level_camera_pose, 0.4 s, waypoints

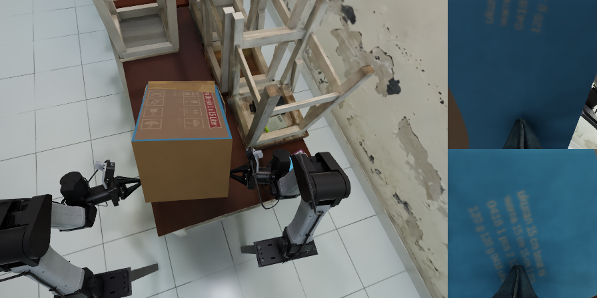R 86 822 254, -99 12 7, 14 68 72, 0. L -226 797 210, 92 9 37, 34 -65 -68, 0. Camera 1065, 7 92 39, 100 -7 0
R521706314401512507514568572000 L444699303592509537534435432000

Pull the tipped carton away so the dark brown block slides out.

R516693316400508499505575565000 L449686306596507527523426437000
